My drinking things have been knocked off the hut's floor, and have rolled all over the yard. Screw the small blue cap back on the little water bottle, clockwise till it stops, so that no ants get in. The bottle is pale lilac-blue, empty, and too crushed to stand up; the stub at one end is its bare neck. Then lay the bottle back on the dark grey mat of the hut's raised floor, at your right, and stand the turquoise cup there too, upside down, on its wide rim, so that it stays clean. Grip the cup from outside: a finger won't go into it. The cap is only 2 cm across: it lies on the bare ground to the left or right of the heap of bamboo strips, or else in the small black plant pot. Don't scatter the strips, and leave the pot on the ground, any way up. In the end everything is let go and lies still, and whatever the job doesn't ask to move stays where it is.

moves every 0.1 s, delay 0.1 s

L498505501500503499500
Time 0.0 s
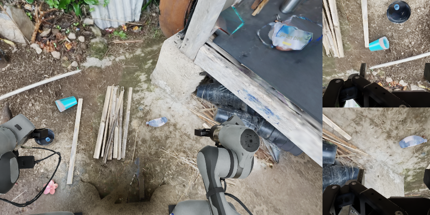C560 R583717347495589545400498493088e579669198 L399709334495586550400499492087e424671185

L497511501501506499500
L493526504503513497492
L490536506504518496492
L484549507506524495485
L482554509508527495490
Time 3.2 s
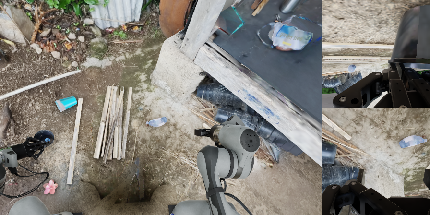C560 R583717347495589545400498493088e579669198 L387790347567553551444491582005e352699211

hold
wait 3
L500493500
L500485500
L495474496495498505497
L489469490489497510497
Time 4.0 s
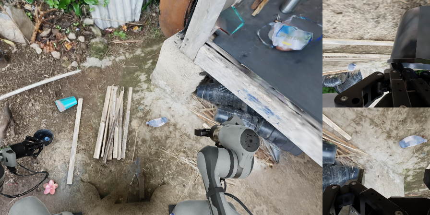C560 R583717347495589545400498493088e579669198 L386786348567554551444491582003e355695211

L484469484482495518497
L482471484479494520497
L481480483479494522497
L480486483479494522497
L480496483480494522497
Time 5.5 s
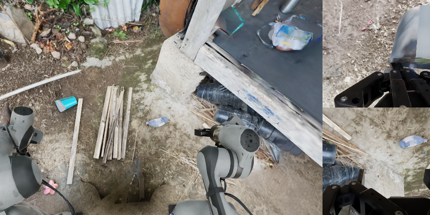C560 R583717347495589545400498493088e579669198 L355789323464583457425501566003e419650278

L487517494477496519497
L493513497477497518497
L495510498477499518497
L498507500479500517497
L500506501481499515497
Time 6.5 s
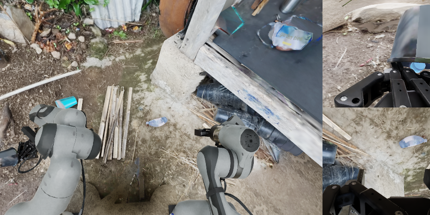C560 R583717347495589545400498493088e579669198 L351796321440526424422502562003e443686316

L501502499
L501502499
hold
hold
hold
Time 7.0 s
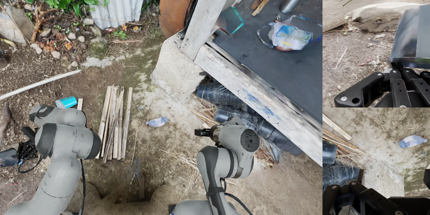C560 R583717347495589545400498493088e579669198 L351796321441526424422503562003e443686316

hold
hold
hold
hold
hold
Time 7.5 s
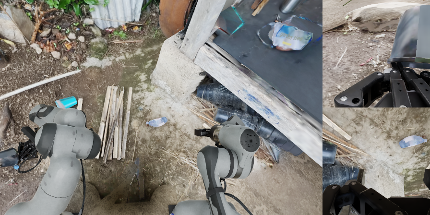C560 R583717347495589545400498493088e579669198 L351796321441526424422503562003e443686316

hold
hold
hold
hold
hold
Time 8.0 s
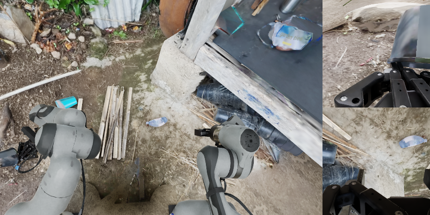C560 R583717347495589545400498493088e579669198 L351796321441526424422503562003e443685316

hold
hold
L500499500504500497497
L500498500508500494497
L500494499516500487497
L500492498522501483497
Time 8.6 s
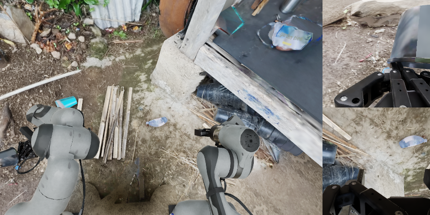C560 R583717347495589545400498493088e579669198 L351796322444539427422502562003e439677310

L503490499525502481497
L506488500524502481497
L511485506523503481497
L513482508522505481497
L517479509523506480497
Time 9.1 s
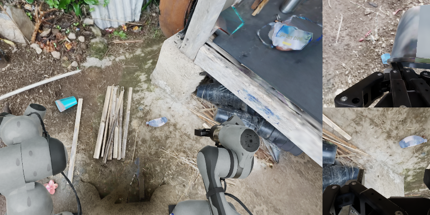C560 R583717347495589545400498493088e579669198 L354790325461579453424501565003e423653285

L519478509523506480497
L520477511522506480497
L521477511521505479497
L523479513521505479497
L523481513522506479497
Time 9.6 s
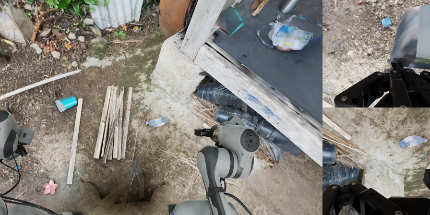C560 R583717347495589545400498493088e579669198 L364778331492599493430499572003e401645246

L524486514521506478497
L524489514520506476497
L524496515519506476497
L523500516520506477497
L524511516521506477497
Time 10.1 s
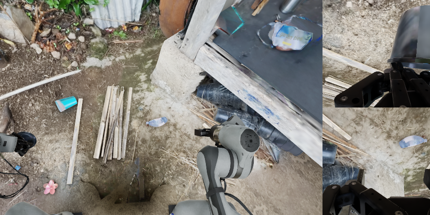C560 R583717347495589545400498493088e579669198 L375772339532590528437498578003e383658221

L524518517521507477497
L523525516520507479497
L519526515519506481497
L513525510513504487497
L509524506508502492497
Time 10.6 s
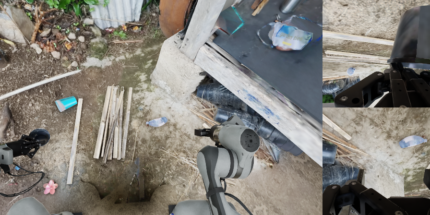C560 R583717347495589545400498493088e579669198 L386783346566555551443492582003e358686212

L504519503502502498497
L504515502
L503508502
L503503501
L503500500
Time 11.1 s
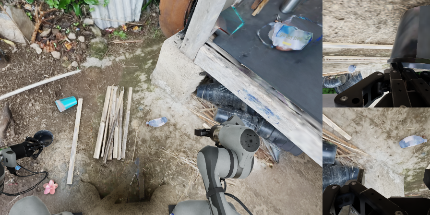C560 R583717347495589545400498493088e579669198 L386789347568554551444492583003e353695214

L503500500
L503500500
L503500500
hold
hold
hold
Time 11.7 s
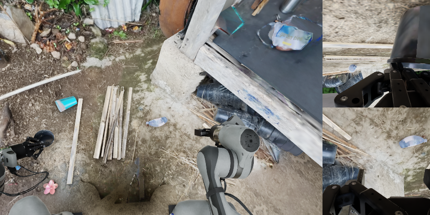C560 R583717347495589545400498493088e579669198 L387789347568553551445492583003e353695214

hold
R497505503499502501500 L500500500500500500535
R494510506498504503500 L500500500500499500535
R486523516495509506500 L500500500500499500532
R481532523493514508500 L500499499500500500523
R475542531490517509500 L497492497500500500514
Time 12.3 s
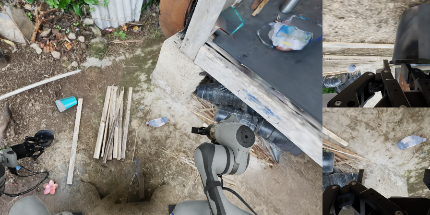C560 R580723350494591541400492503088e578664205 L387789347568553551444492582028e353695213

R473544533489519510500 L494485495500500500505
R472545534489520510500 L485468488
R472544534489521510500 L480456482
R472545533488521509495 L474465477501505510500
R472545534488521508495 L474483475502510519500
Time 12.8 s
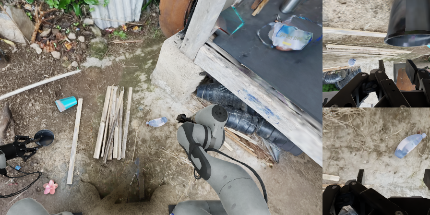C560 R566747366489596524412479542087e575646238 L380776342567554551445489583038e359691206

R472545535488521506495 L477504480502515527500
R472545534488521506500 L478511482502520530500
R472545533487521505500 L476520480500523531500
R473546534487521505500 L475522478499524530500
R474543532487520503500 L474523478498525529505
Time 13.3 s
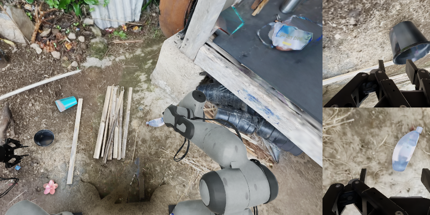C560 R550774383483598505441486580082e573646280 L365781330543584532495467594038e369676207

R476540530488519503500 L475522479497526528505
R480531524490515501500 L475522479494527526505
R484526520492512501500 L475522480492528525500
R490515512495508500500 L478520484491526521500
R494509508497505500500 L481518486492522517500
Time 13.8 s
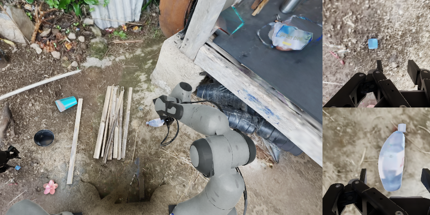C560 R540790395480598494464499593082e571655303 L352792319510599508553488584043e373665217

R498503503 L487513490494514510500
L491508494496508506500
L496503498498504502500
L498501499
hold
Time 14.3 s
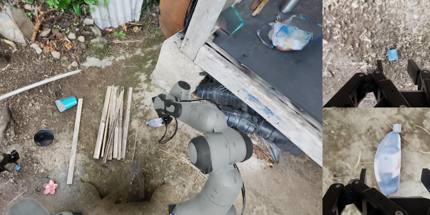C560 R540791395479598493466500594082e571657306 L348795316500600501566500575043e374661224

hold
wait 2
L501500501498492502500
L502500503496483503500
L504499506493470506500
L504499509491461508500
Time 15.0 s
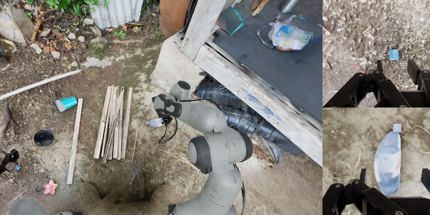C560 R540791396480598493466500594082e570657306 L349795317497600495544506590043e376658232

L503499508491458512500
L504500509492458513500
L504501507494459514500
L503501507494459514500
L503500507495461517500
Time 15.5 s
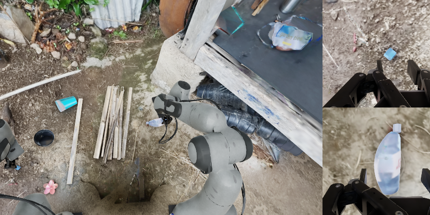C560 R540791396480598493466500594082e570657306 L351795320486596475465519592043e383652252

L503500507496462518500
L503500506497464519500
L502501505498466519500
L502502505498476514500
L501502504499485509500
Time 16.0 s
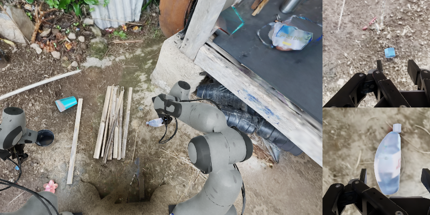C560 R540791396480598493466500594082e570657306 L353794324477588458415503553043e382654263

L498501500500493504500
L498501499
hold
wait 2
R498509498500500498500 L498508497502499499500
R497517496501501496500 L497515494503498498500
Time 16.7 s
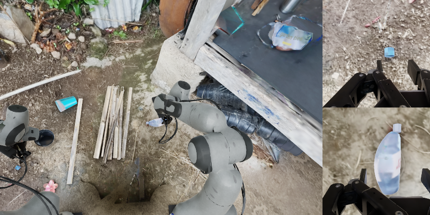C560 R540791395480598493466500594082e570658307 L353795324477587457412500547043e380655265

R494530496501501497500 L494527488504498498500
R494536496501501498500 L492532486503499499500
R497529499501501499460 L494526489502500499460
R497519501501501500460 L496517494500500500460
R498505500500500500460 L497505499500500501460
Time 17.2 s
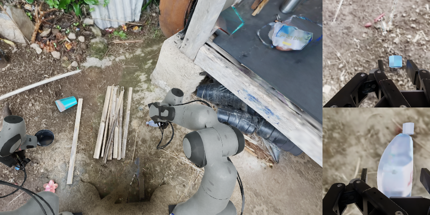C560 R538805394484598494467501594075e568662312 L350807318480590460411500545035e373660263

R499500500500500500460 L500501501500500501469
R500499500500500500460 L500500500500500500479
R500499500500501500460 L499500500500500500480
R500500500500501500460 L499500500500500500480
R499500500500500500460 L499500500500500500480
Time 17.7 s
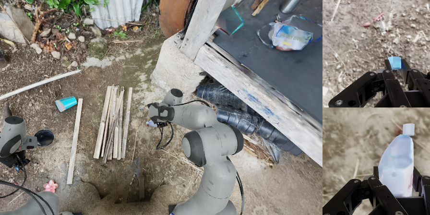C560 R537806394484598494467501594049e567663313 L350808318480590460411500545020e372661263

R499500500500500500460
hold
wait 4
R500492500 L500492500
R500485500 L500483500
R495465496 L505463502500500499490
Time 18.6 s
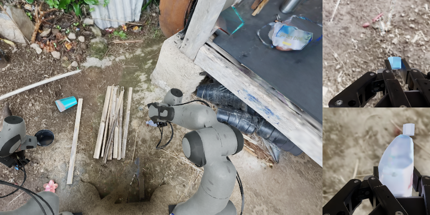C560 R537805394484598494467501594049e567662312 L349806318480590461411500545020e374660263

R491453493 L510449505500500498490
R473450485499507506490 L522442513501498487490
R460456479498513512490 L532445519503497476490
R451464475498513514490 L536447525506496470490
R452464475498512513490 L535447525506496472490
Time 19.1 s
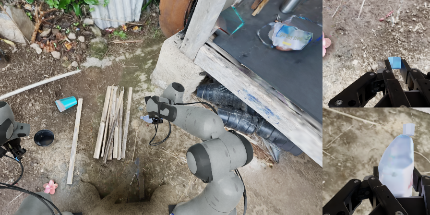C560 R522781387470595495481499598049e567652297 L360779327506594466412522543020e387651256

R450463475497512513490 L541448527506497473490
R451463475496512513490 L541447528506497474490
R452463476496512512490 L538448527508497474490
R452463476495512512490 L538448526508497474490
R451464476495511513490 L539448527508496475490
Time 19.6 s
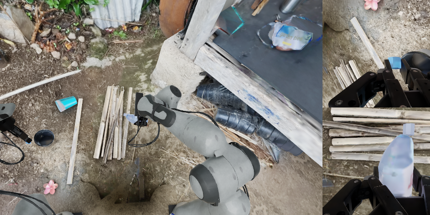C560 R496761375449586498503505600049e566646282 L380752341552583480429555544020e376656246

R451464477495511513490 L538447527508496476490
R452464477494511513490 L539447528509496476490
R452463476493511512490 L538448528510496475490
R452463477493510513490 L538448528510495475490
R452464477493510513490 L538448528510494476490
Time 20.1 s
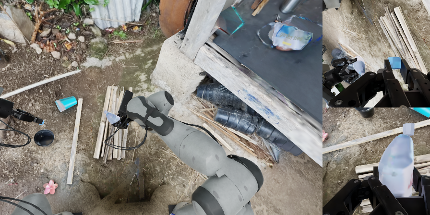C560 R470742363430571500520520596049e565644271 L399724356584554498455573551020e364666241

R452464478493510513490 L539448528511493477490
R452464478493509512490 L538449528511493478490
R453464479492508512490 L535457523511493479490
R455466480492508512490 L532464518510493479490
R464473484493506510490 L531486504506496487490
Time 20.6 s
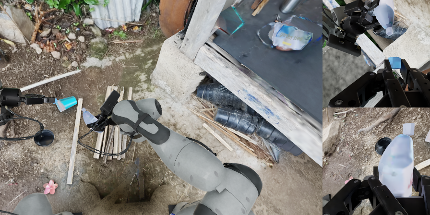C560 R445723352416554502528539588049e564643265 L417700369597516516477575562020e356676238

R471479487495505508490 L530503491502499496490
R482487493497503505490 L521509488
R488492496498502504490 L512506491
R495498499 L504505495
L502501499
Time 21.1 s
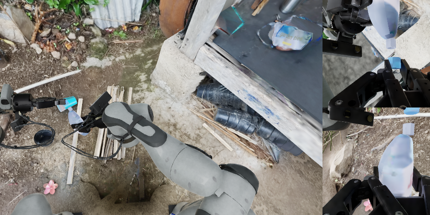C560 R435716347411546503528547584049e563643265 L425703365598512518479575563020e354679234

hold
L502499500
L502499500
L502499500
hold
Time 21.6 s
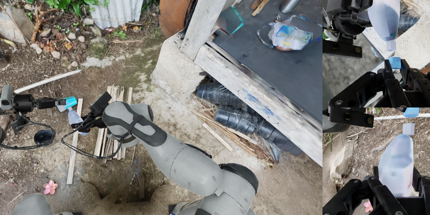C560 R435716348411546504528547584049e563643265 L426703365598512518479575563020e354679234

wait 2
L502499498501500501490
L504499495501500502490
L505501494
L504505494
L504507495
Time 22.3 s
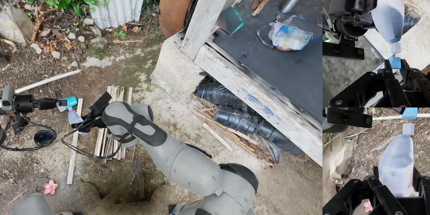C560 R435716348411546504528547584049e563643265 L427703363598513517479574564020e355679233

L505507496
L506506494
L506506493
L505505494
L506505494
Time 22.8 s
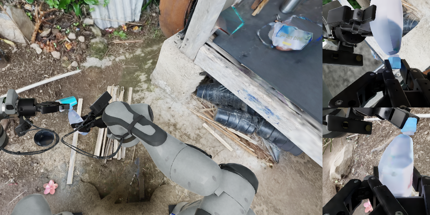C560 R435716348411546504528547584049e563643266 L429706361597514518478574563020e354681233

R501498500495495504490 L506504495506506496490
R501495500491489509490 L505502496510512491490
R503494503488486512490 L503503499511515488490
R502496506489487512490 L502504501511515489490
R501495503490487511490 L500502498511514490490
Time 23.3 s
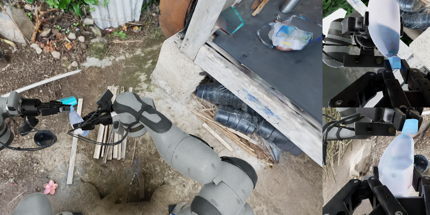C560 R437716347407532482506562578049e562645274 L431706361600497502500565576020e347691242

R501495501489487511490 L499501496511514490490
R503497503489487511490 L501502498512513489490
R504498504489487511490 L501502498512514489490
R503497505489487511490 L501502498512514490490
R502497505489487510490 L500501498512514490490
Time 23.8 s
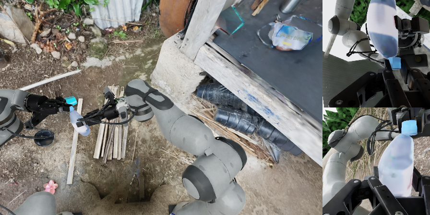C560 R438714347410507456475574562049e560651292 L431706360595480477530545584020e343708259

R502498505488487510490 L500501498512514490490
R502499505488488510490 L500502498512514489490
R501499505488488511490 L500502498512514489490e512510542
R501499505489487510490 L500501498512514490490e516502542
R500499504493492506490 L501500498508509495490
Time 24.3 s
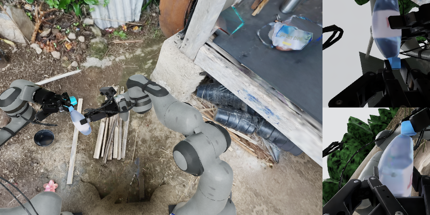C560 R439714347422481440450577540049e557662309 L430707360583470453554522581020e345719276

R499499504498498501490 L501500498503503499490
R498500501501501497490 L500501495
R497499500 L499500494
R499501502 L501502497
R500501503 L503502498
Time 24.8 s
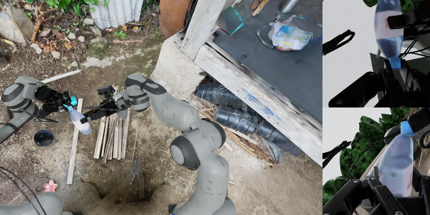C560 R439713348426477437446576535049e556667314 L430706360580469448558516580019e348718281

R500500503 L502501498
R499500502 L501501497
R498500502 L501501497
R498500502 L501501497501501500526
R498500502 L501501497501501500526
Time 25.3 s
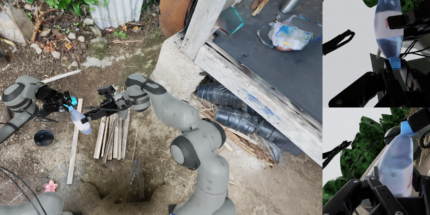C560 R440713348426477437446576535049e556667314 L430706360580469448558516580020e348717282

R498500502 L501501497501501500526e502487501
L499500501500499500517e502484500
R501501498 L492498505500499500509
L487496509
R506505495 L476502521499501501500
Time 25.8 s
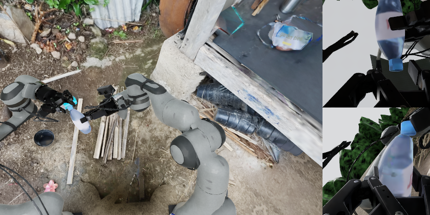C560 R439713349426477437446577535049e556666314 L429706361580470448558516580046e349714283

R509510491 L469507531500501503500
R527509490500502497490 L471520532502502517505e522490536
R543504493500504494490 L479529526502503528505e526478535
R559490502500507490490 L484535524504502534508
R562483507500509487490 L484538525503500533505
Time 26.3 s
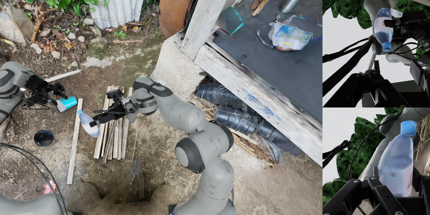C560 R455716347421483441455581537049e562659305 L416717375584501446550534579052e358711296

R561480510499510486490 L483546526503498531508
R561481509499510486490 L483544525503497531500
R560482510499509487490 L482541525504495532508
R560482510499509488490 L483540525505493532500
R561481511498510488490 L484543525505491531508e504480496
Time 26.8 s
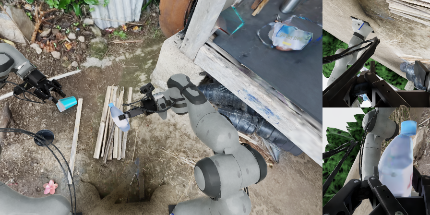C560 R484706353411501455480589541049e571646284 L408738387575546453522550584064e368702304

R561482510498510488490 L484543523505491530500e501481492
R561481510499510488490 L484542523506489529508
R560481511499511488490 L483541523507488530500
R560482511498511489490 L483541523509487529508
R560482510498511489490 L483541523510487528500
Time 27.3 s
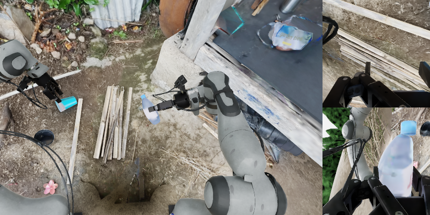C560 R519695360406522476511591540049e576642266 L398763402542587475473538588076e370691301

R561482511498511489490 L483542523511486526508
R561481512498511489490 L482540521511486525500
R560481511498511490490 L485532518510488520506
R560482512498512490490 L487526515508490517500e506495502
R560482512498512490490 L490516510505493511500e503498502
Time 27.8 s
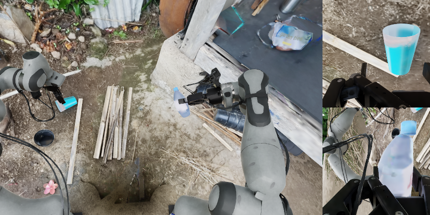C560 R548687366408538493534589532049e578642259 L392780412510599497445509583085e372684299

R560480511499512490490 L492510506504496507500
R560481512499512491490 L494503502502498503500
R561482513498513492490 L495499499
R561483514498513492490 L497497498
R561483514499513491490 L497498499
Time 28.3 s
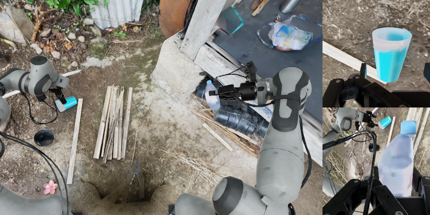C560 R584676373417554516556581518049e581642261 L390784415502600502440499580086e373684300

R561485513499513491490 L497499498
R562487514499514492490 L497499499
R563490515499514493490 L498499499
R564491516500514493490
R563492516500514493490
